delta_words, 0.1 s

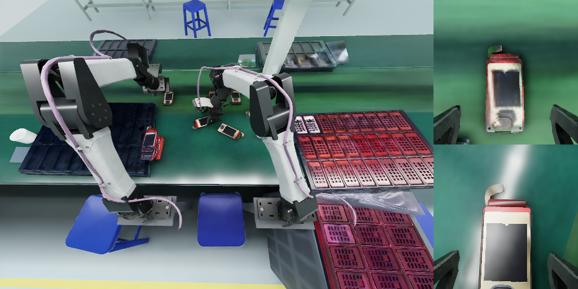R -63 518 386, -53 82 -21, -34 1 94, 76. L -296 472 539, 1 83 55, 100 -1 -1, 75. Camera 558, -2 91 42, 100 2 0

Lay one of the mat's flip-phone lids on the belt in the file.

R left 3 down 11 away 1 cw 1 open 1 L open 1
